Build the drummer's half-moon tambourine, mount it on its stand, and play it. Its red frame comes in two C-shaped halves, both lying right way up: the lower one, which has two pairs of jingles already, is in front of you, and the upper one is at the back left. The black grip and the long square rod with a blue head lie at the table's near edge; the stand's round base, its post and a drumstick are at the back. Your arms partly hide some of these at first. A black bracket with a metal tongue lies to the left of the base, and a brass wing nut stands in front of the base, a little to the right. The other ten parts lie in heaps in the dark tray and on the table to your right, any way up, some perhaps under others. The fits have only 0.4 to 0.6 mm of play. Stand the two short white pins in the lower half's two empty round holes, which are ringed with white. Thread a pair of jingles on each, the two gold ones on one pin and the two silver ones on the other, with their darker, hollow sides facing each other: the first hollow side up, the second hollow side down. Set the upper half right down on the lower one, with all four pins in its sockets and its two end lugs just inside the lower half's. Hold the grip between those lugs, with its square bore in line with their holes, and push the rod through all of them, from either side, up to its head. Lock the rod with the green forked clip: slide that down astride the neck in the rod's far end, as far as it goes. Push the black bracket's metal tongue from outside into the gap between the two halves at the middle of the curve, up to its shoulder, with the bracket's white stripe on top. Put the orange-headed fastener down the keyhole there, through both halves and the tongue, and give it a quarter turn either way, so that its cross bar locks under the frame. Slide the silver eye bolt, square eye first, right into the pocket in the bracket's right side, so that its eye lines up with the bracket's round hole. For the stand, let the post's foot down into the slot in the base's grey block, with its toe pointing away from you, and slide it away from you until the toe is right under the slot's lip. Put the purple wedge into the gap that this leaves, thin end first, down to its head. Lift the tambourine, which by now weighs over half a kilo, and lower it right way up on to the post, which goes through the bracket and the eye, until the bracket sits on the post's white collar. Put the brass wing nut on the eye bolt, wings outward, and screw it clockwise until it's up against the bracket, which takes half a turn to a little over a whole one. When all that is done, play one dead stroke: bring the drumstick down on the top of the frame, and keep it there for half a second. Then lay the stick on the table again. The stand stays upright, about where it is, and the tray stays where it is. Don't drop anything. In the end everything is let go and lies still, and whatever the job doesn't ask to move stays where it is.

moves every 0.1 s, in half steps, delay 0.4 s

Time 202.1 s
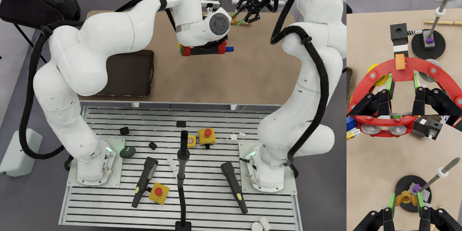C566 R573731482423557471450474582045e617660387 L532719450494580560600501509040e433641355

R489474524506512546490 L574468547493500496490
R490482516504508529490 L563484540490502498490
R492490510502504517490 L549494531492504498490
R495494505503502507490 L526494514
